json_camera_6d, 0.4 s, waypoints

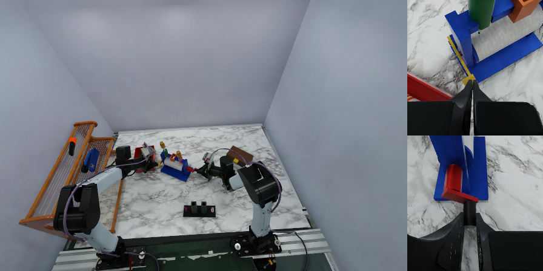R -26 204 930, -89 -12 44, 40 -67 62, 16. L -270 161 921, 72 -10 69, 60 59 -54, 0. Camera 879, -2 -68 -74
{"right": {"position": [-0.026, 0.204, 0.930], "rotation": [-0.216, -0.729, -0.649, 0.399, -0.673, 0.623], "gripper": 0.016}, "left": {"position": [-0.270, 0.161, 0.921], "rotation": [0.349, -0.803, -0.483, 0.600, 0.587, -0.544], "gripper": 0.000}}

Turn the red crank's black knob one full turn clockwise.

{"right": {"position": [-0.031, 0.228, 0.924], "rotation": [-0.239, -0.733, -0.637, 0.411, -0.670, 0.618], "gripper": 0.000}, "left": {"position": [-0.271, 0.179, 0.927], "rotation": [0.355, -0.831, -0.428, 0.603, 0.553, -0.575], "gripper": 0.000}}
